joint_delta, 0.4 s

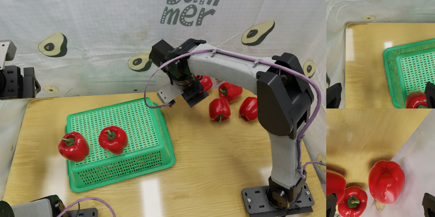R joints 39 117 94 -61 25 -77, 363 -106 111, 34 -27 -90, 87 44 20, 89. L joints 11 75 90 -79 7 12, 276 345 299, 44 -4 -89, -4 -100 2, 89. Camera -103 38 773, 51 -6 -86, -12 -99 0

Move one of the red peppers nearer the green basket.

R479535483522663469501 L500500500500500500501
